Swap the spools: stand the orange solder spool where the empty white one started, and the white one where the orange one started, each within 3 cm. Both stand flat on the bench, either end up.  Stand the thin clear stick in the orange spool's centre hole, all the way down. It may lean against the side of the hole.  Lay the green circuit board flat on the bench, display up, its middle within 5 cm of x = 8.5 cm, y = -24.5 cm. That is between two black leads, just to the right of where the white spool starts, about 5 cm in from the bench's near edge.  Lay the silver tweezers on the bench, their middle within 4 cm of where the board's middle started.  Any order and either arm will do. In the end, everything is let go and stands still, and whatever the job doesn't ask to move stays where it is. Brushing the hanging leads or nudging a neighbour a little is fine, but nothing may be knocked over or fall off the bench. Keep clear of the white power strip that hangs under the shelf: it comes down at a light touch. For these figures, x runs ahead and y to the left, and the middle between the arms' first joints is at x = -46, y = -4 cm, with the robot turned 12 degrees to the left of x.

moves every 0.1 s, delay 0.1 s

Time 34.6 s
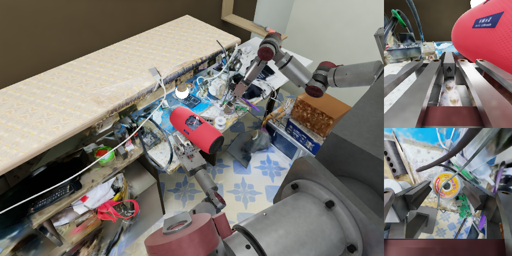C547 R543706477473594519555499584064e623652450 L482707429453512588588498547000e499657306

L501494493500500500514
L504499487500500500508
L505501484500500500512
L507502481500500500506
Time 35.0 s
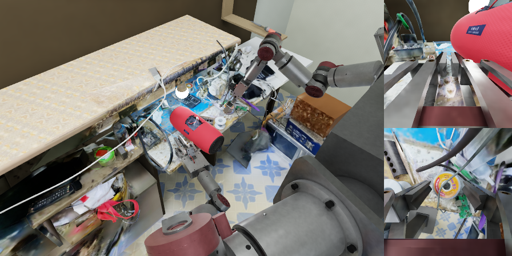C547 R543706477473594519555499584064e623652450 L484706425454512588588499547009e495658304

L506502482500500500510
L506502485500500500507
L502501494
L498501502
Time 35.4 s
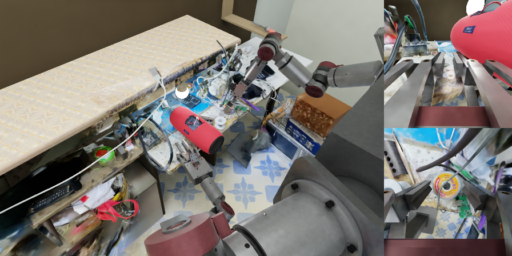C547 R543706477473594519555499584064e623652450 L487706420454512588588499547018e494659301

L496500505
L497500506
L499500504
hold
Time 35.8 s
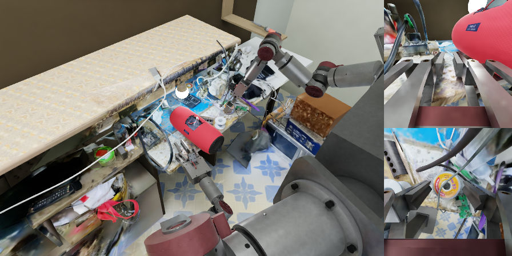C547 R543706477473594519555499584064e623652450 L485706421453512588588499547018e494659301

hold
hold
L500500502500503500500
L500501504500507500500
L498501505501509501500
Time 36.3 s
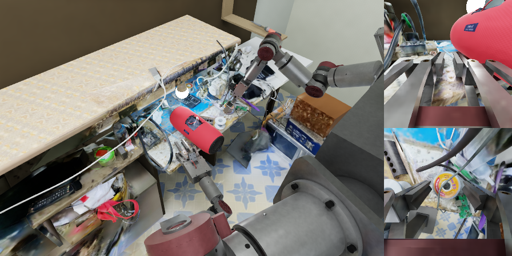C547 R543706477473594519555499584064e623652450 L486707422458512590590498543018e491658301

L497501505501509501500
L497501506500508501500
L497501507500507501500
L496502509500504501500
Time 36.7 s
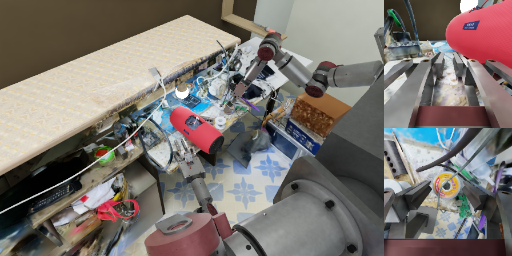C547 R543706477473594519555499584064e623652450 L486707425469511594595498531018e485657301

L496502510
L498501506
L501499503
hold
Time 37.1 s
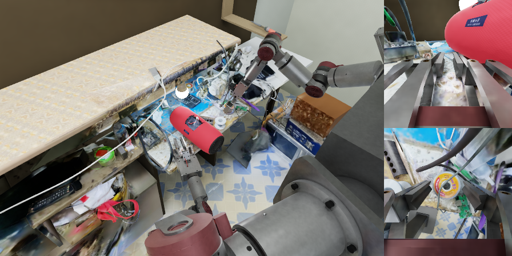C547 R543706477473594519555499584064e623652450 L484708427470511595595499530018e484656302

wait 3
L501501502501501500500
L503502504501502501500
L502502506
L500501507
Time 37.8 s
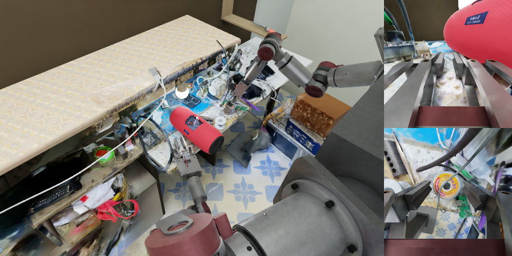C547 R543706477473594519555499584064e623652450 L485708429471510595596500529018e486656303

L499501507
L498501506
L498502505
L498503505
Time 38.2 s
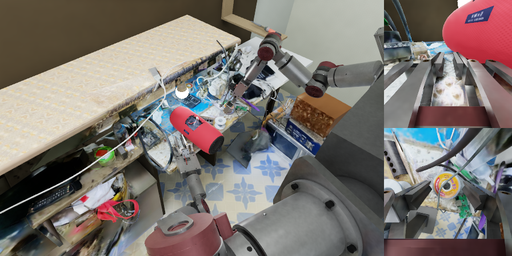C547 R543706477473594519555499584064e623652450 L484708431471509595596500529018e488656305

L500502503500500500482
L501501501500500500482
L500500500500500500491
hold
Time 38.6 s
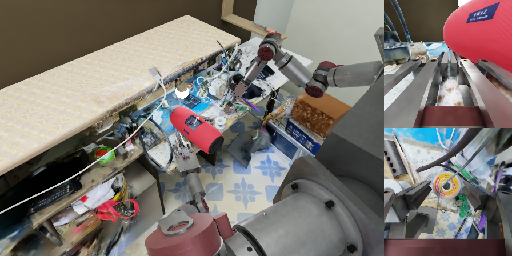C547 R543706477473594519555499584064e622652450 L484708433471509595596500529004e489655306

hold
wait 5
R503492498 L503499490
R505483496 L506497480
R502469487493501503492 L507497471
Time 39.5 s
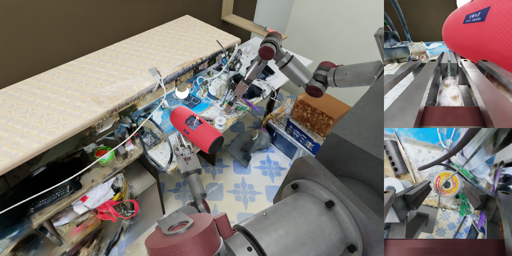C547 R545703476473594519555499584064e622651451 L486708429472509596596500528004e486656303

R499459479487501505492 L506496467
R492453469480502508478 L507496463
R486452461475502511482 L508496460
R483453457473502512475 L511494454501501500497
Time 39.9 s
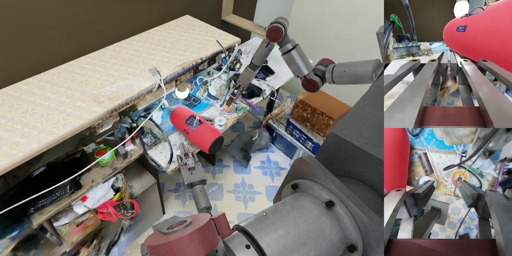C547 R542685464463593494556528578040e618647452 L490706415472509596596500528004e479658293

R482454456473502511484 L514492450502501500497
R480457455472502511491 L518479448512505504497
R478459454471502512500 L524467448521509508497
R479472459474502511500 L534459475522509510497
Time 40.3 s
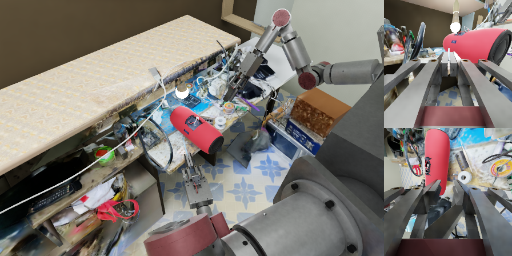C547 R534667445448575460551565557025e614645450 L498696394479491597598501522003e478661285

R481485465478501509500e504512487 L543454503520508508498
R486498477487501505500e505510491 L546456528514506505498
R491505487495500502500 L543462542508504503498
R496504494 L537470543505502501498
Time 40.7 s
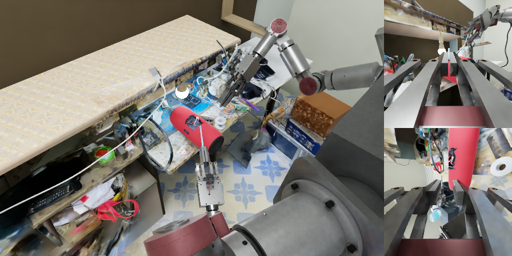C547 R528664435441561447545579541025e614647446 L515680402489470595599506514003e487662291

R499501498 L529476538
L521484526e515493522
L513489517e509494516
L506494509
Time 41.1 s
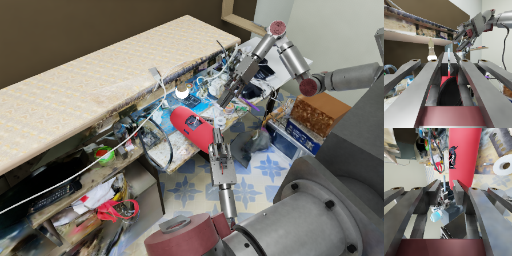C547 R527664435441561447545579541025e614648446 L524674413489469594599506513003e494660300

L502497503
hold
hold
R494502497498499499500
R488503494496497499500
